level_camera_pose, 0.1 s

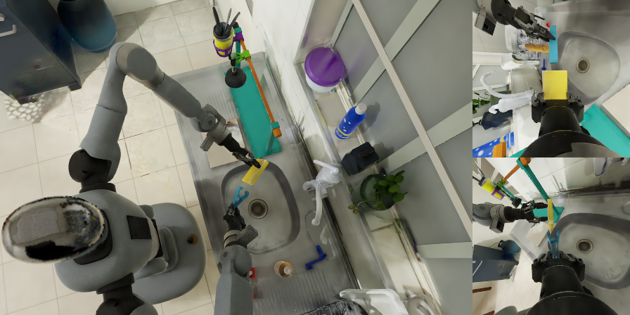R -12 1305 194, -2 72 70, 69 51 -51, 19. L 81 1294 344, 71 48 -52, -35 87 33, 72. Camera 1444, 0 96 29, 100 0 0
R497826298498572570569551449019 L520824336571548448465587533072

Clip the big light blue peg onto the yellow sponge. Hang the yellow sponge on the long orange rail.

R497826300498572570569551449000 L520823336571548448465587533031
